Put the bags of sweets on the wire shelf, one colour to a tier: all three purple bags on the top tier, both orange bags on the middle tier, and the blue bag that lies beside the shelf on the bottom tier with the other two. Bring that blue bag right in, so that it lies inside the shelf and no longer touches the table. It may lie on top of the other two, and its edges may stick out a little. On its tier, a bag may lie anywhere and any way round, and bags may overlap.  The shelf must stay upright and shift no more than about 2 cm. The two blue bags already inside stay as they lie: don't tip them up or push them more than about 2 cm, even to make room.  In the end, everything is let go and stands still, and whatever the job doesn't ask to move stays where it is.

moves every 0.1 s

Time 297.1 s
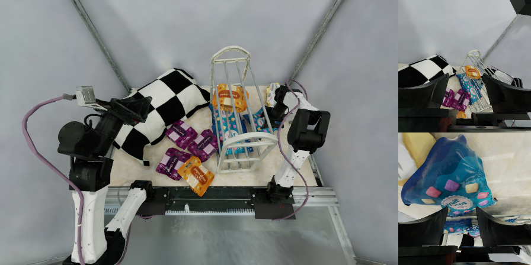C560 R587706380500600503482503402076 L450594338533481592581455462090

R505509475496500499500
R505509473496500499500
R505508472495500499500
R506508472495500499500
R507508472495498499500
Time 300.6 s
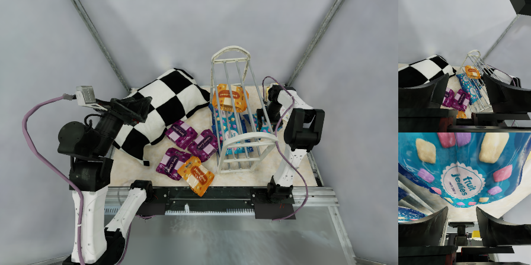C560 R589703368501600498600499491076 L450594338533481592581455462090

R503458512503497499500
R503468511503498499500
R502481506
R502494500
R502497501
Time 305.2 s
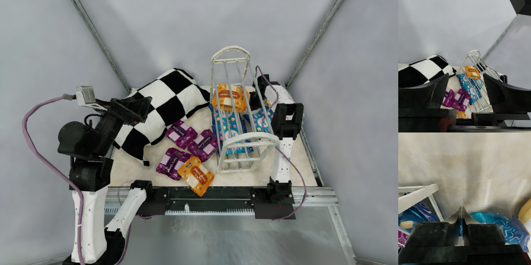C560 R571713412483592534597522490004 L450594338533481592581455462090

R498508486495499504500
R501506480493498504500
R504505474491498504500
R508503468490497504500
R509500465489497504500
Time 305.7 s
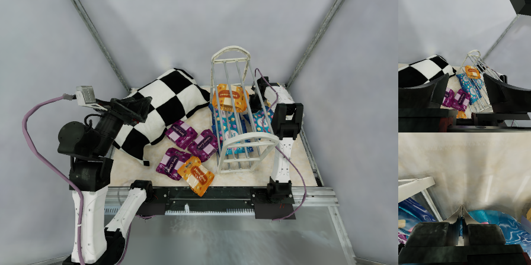C560 R571715407481594528597523491004 L450594338533481592581455462090

R512499459488497504500
R514499454486497503500
R514499452485496502500
R514498451484496502500
R514498452485497502500
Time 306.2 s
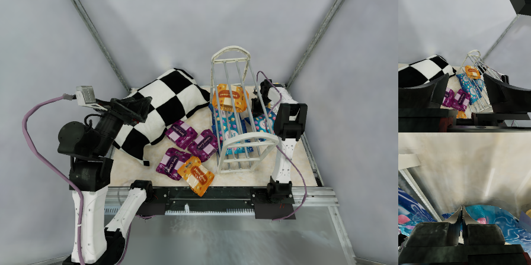C560 R574716397478596517597524492003 L450594338533481592581455462090

R513498453486498502500
R511498453488499502500
R508498454491499501500
R505497453493500501500
R503497455495500501500
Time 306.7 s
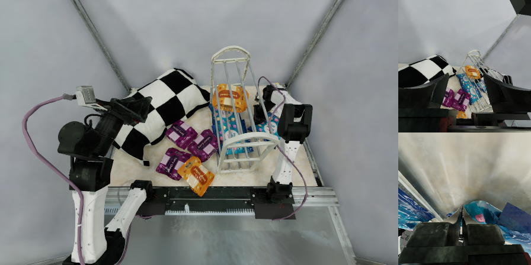C560 R575716383476597506597524491003 L450594338533481592581455462090

R502496460
R502496464
R501496467
R501496468
R500495467501501500500
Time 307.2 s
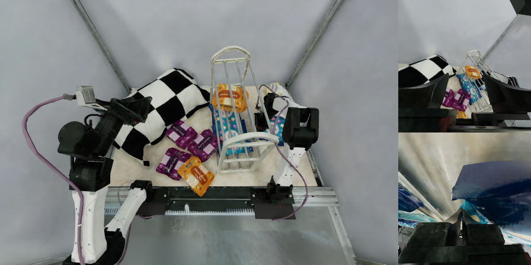C560 R575716368476597502597524490003 L450594338533481592581455462090

R499495465
R498488473500501500500
R497481480499501500500
R501470491
R504461493499501499500
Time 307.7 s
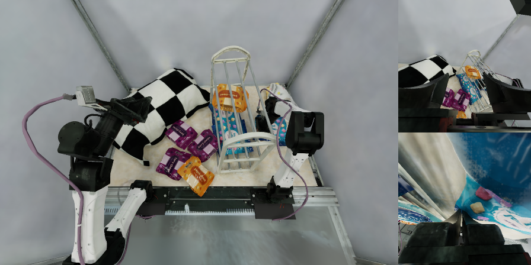C560 R575714360477597500597523490003 L450594338533481592581455462090

R512448497503501495500
R520438500508501491500
R528440494510501488540
R534446489510501487540
R536457484508502488540
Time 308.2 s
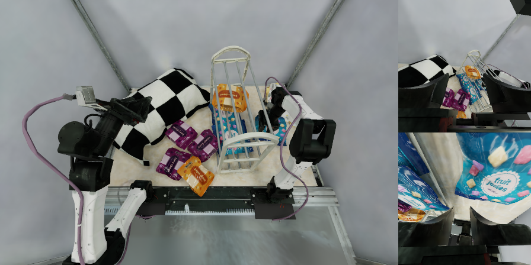C560 R580697360486599508599515492042 L450594338533481592581455462090

R537464483507503489540
R527475488506502492540
R516484492504501495528
R507491495502500498509
R504495495
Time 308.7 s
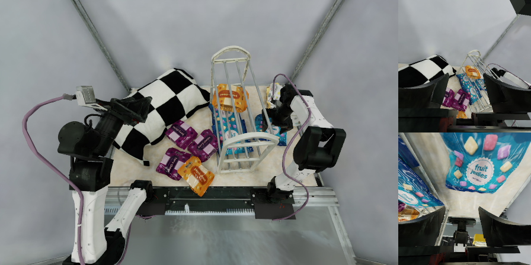C560 R588689357495599513599506491090 L450594338533481592581455462090

R503495496
R503495497
R503495497
R503495498
R502496498
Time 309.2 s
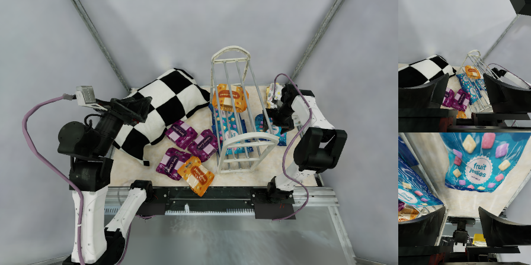C560 R589688357495599513599506491090 L450594338533481592581455462090

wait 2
R499502499
R499502500
R499502500
R499502500
R499502500
R499502500
R499502500
R499502500
R498501500503507502500
R497501501507514505500
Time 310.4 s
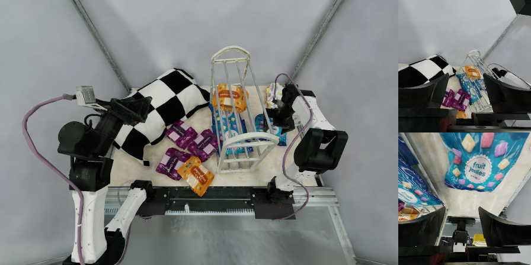C560 R589689356496599514599506489090 L450594338533481592581455462090

R497499499510520507500
R497493502514524508500
R497490504516525509500
R496491505516526510500
R496493505515526510500
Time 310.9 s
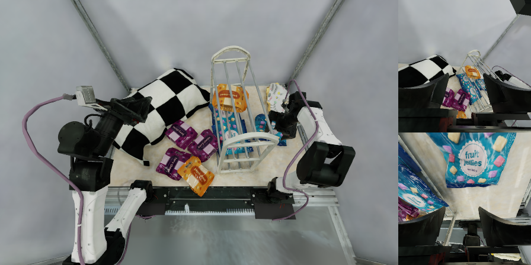C560 R589688351494596526592515464090 L450594338533481592581455462090

R496494505515526511500
R496493506515525511500
R497493505516525511500
R498492506516525510500
R499492506516525510500
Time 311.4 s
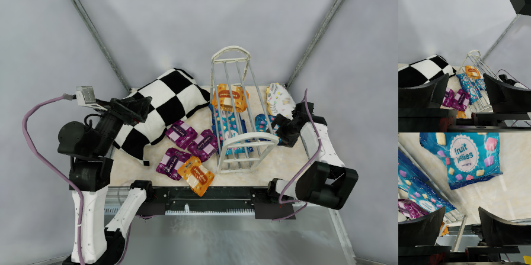C560 R588688347495592540576530442090 L450594338533481592581455462090

R499491507516525511500
R500491507516525511500
R501492506516525511500
R501491506516525511500
R502491506516525511500
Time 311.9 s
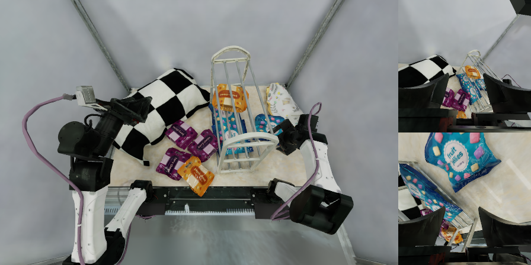C560 R588688344500585553553545428090 L450594338533481592581455462090

R503491506516524511500
R504492506516524511500
R505492505516524512500
R506492505516524512500
R507492505517525511500
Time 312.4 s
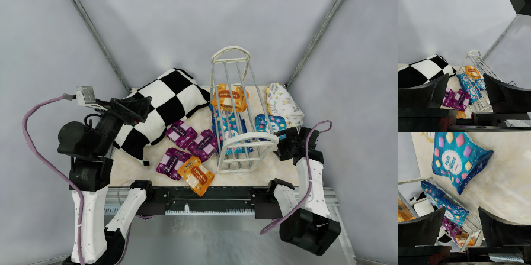C560 R588689342507576564525561425090 L450594338533481592581455462090

R508492506517524511500
R510493505517524511500
R513492507517525511500
R515492508518525510500
R516494512519523509500
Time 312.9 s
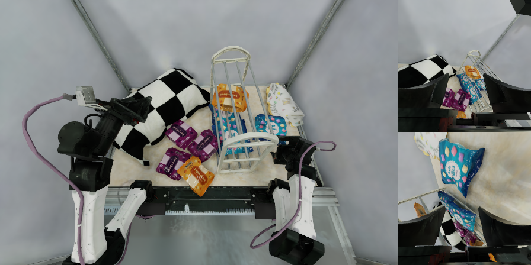C560 R589689340515567573500573432090 L450594338533481592581455462090

R517494515521522508500
R515499516516516506500
R512499516511510503500
R508498515508505501500
R506498514506503500500
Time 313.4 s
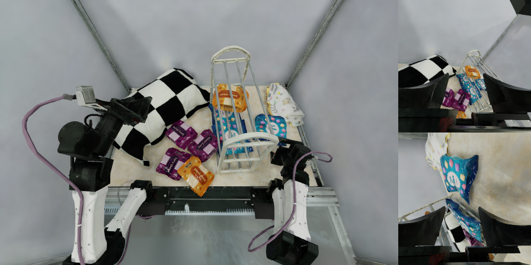C560 R593694342523561576482579442090 L450594338533481592581455462090

R505500512505502499500
R504499511504501499500
R503499510504501499500
R503500510503500499500
R502500509503500499500
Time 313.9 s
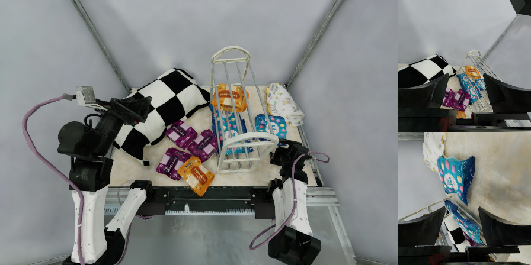C560 R593697343523561575481579442090 L450594338533481592581455462090

R502497509504500499500
R502494508504500498500
R502492508505500498500
R502492508505500498500
R502492507504500498500
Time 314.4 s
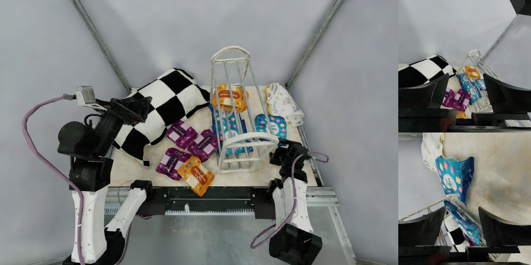C560 R593698344523562575481579441090 L450594338533481592581455462090

R502492507504500498500
R502493506504501499500
R502495505
R501497503
hold
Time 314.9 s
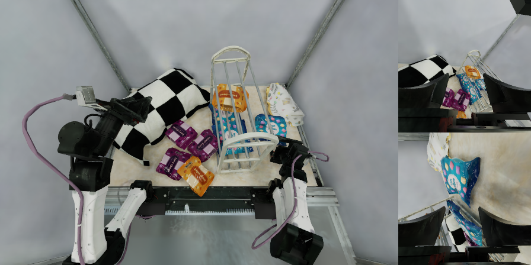C560 R594696346524558578482581445090 L450594338533481592581455462090

hold
hold
hold
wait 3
R497497514505502498500
R494494528512505497500
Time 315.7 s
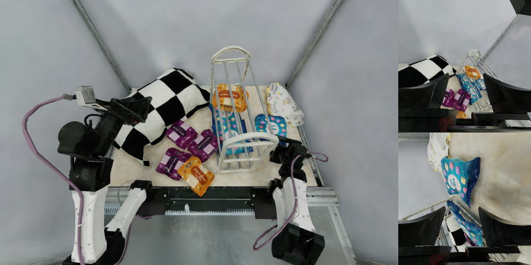C560 R592697347524558578482582445090 L450594338533481592581455462090

R492500535512503497500
R498502536511504498500
R509499532510505498500
R512495530509504498500
R510492526509502498500
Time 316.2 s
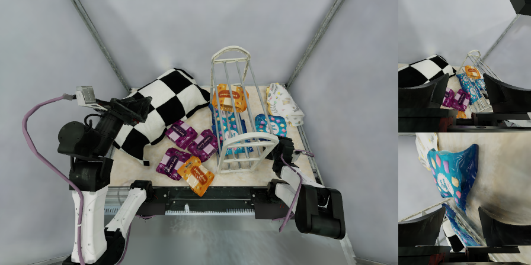C560 R590706354525559577481580444090 L450594338533481592581455462090

R510490524508502498500
R511492525506501498500
R511493525504501498500
R510494523
R509496519500500498500
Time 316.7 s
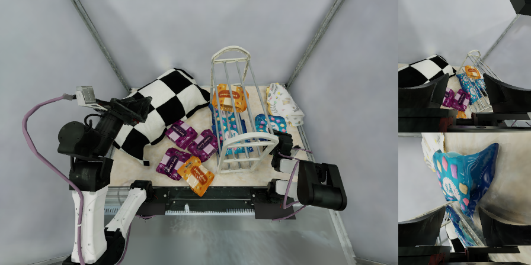C560 R592706363526554580481584449090 L450594338533481592581455462090

R509497515
R509498514
R507498511
R505499506499500498479
R504500501498500498479
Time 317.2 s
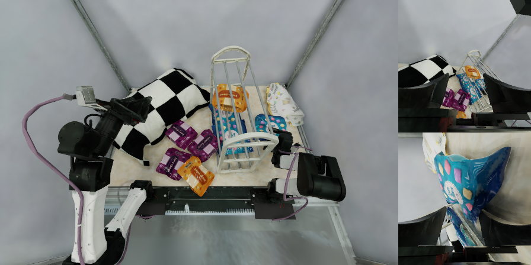C560 R593706366526555580481584449077 L450594338533481592581455462090

R503499499498500499463
R503497499499500498477
R503495498500500498460
R502493499501500498460
R503493499501500498460
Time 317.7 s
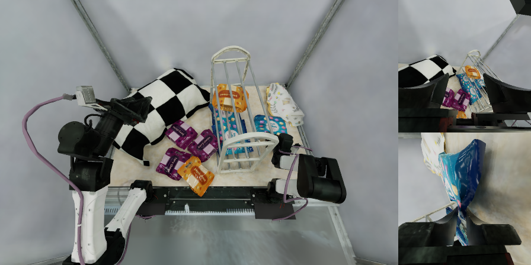C560 R593706365526555579480583448018 L450594338533481592581455462090

R503497498500500498480
R504499498499500498486
R504500498499500498489
R503500498499500498489
R502500498499500498489
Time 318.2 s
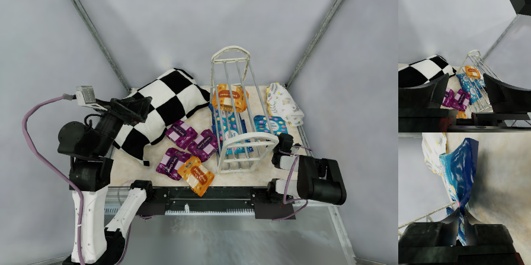C560 R593706365526555579481584449012 L450594338533481592581455462090

R502500498
R502500499
R502500499
R502500500
R502501500
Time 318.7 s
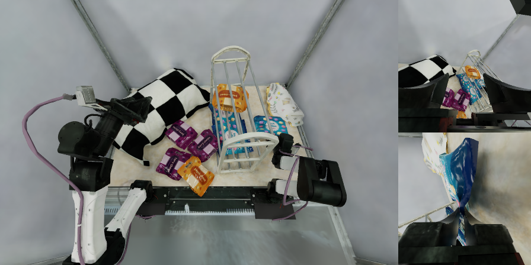C560 R593706365526555579482583448012 L450594338533481592581455462090

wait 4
R501494497498501500490
R501488493496501500490
R501470495502501499490
R500454500509500497490
R494439505517496497490
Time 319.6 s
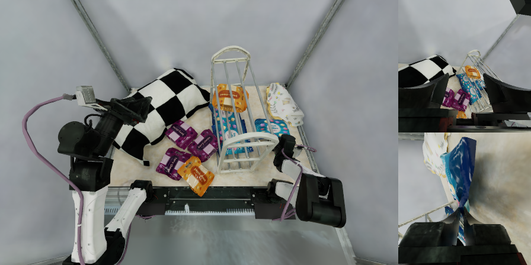C560 R593703360528558577483582445009 L450594338533481592581455461090

R488426509524493496492
R481426507525485499494
R475431502523478503500
R474441500518471505500
R474448499514467506500
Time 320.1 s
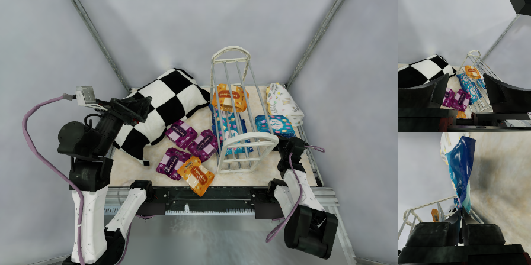C560 R592690357519547586488588455003 L450594338533481592581455461090

R476448502514463504498
R477441506516460502498
R484436511519459500498
R490436513521459498498
R499442517522462496498
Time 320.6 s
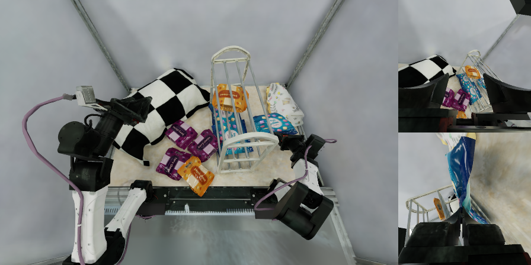C560 R593685357490547588493588452003 L450594338533481592581455461090

R503450518521466496498
R504456517520471495498
R502460515519476496498
R500463513518481497498
R498465511516484498498
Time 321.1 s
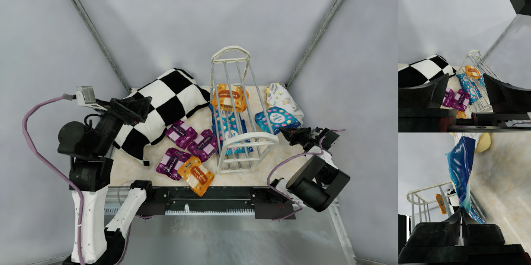C560 R599683361475543587503590457003 L450594338533481592581455461090

R498466511515486499498
R499464511515487499498
R499464511515487499498
R499465511514488500498
R499466511514488500498
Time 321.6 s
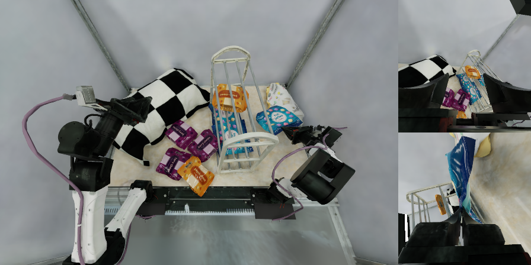C560 R602683363473542587505590458003 L450594338533481592581455461090

R497466510514488501498
R495465508514489501498
R492464507514489501498
R491463506514489501499
R491463506514489500499
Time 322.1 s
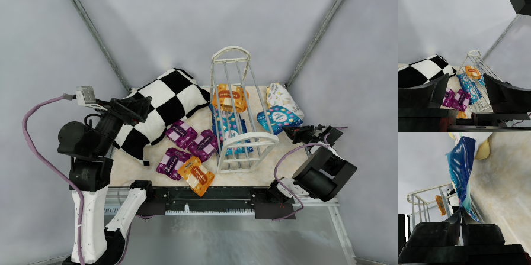C560 R603683364473542587505590458003 L450594338533481592581455461090

R491463506514489500498
R491466505513489501499
R490473503511490501498
R489482500508492502499
R489489498505494503499
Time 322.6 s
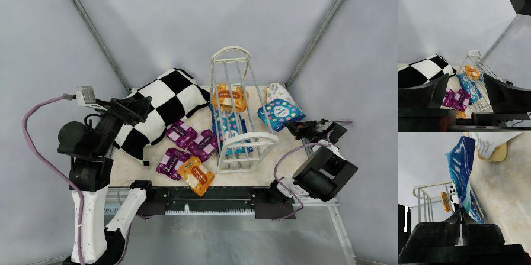C560 R603676366468534589509594467003 L450594338533481592581455461090

R492493497503496503498
R495496497501497503498
R497499498
R498500499
hold
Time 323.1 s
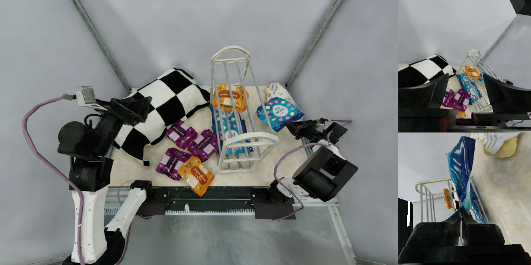C560 R601674366464530588508595471003 L450594338533481592581455461090

hold
R501502499
hold
hold
hold
hold
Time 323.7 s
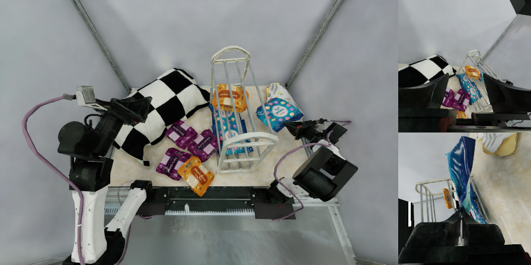C560 R601674365464531588507595469003 L450594338533481592581455461090

hold
hold
hold
R488503501499493500498
R475507501498484502499
R466510503497478503499
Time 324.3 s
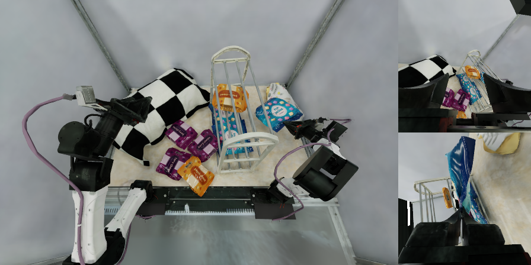C560 R600674366462532587508595469003 L450594338533481592581455461090

R458514503497473505499
R454517501496472507499
R454516499496472508499
R453514499496472509499
R453512498497471509499
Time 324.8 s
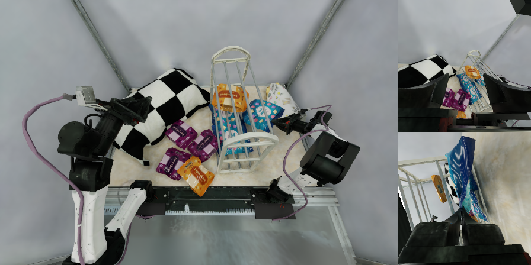C560 R586678370437535570516593469003 L450594338533481592581455461090

R451511497497472510499
R450510495496472511499
R449508494495474512499
R449506494494476512499
R450502493493479511499
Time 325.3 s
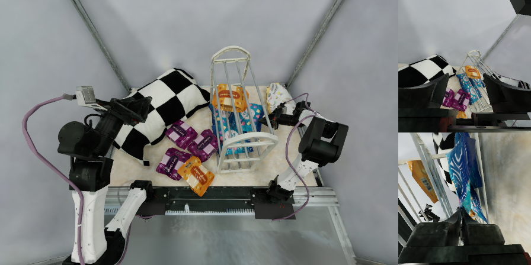C560 R568683373417535543525593473003 L450594338533481592581455461090

R450499492491481510499
R452494492492484508499
R456492492492487507499
R468494491492491506499
R473497491491494506499
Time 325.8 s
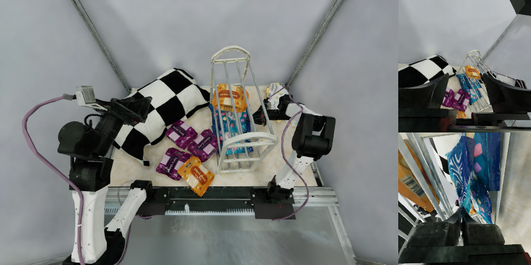C560 R554681373410535528529593477003 L450594338533481592581455461090

R478499492491496505499
R480501492491497505499
R483506491493497504499
R487509489494498504499
R490512488495499504499
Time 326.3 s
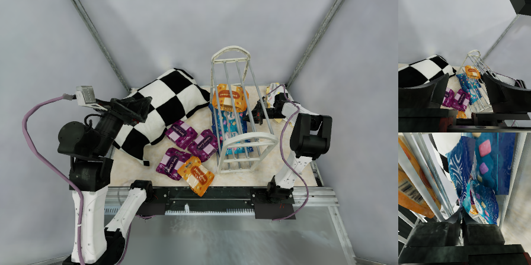C560 R548681374409534525529593477003 L450594338533481592581455461090

R491513486494499504499
R491513485493498504499
R492511486493498504499
R493513486493498504499
R493515485492498504499
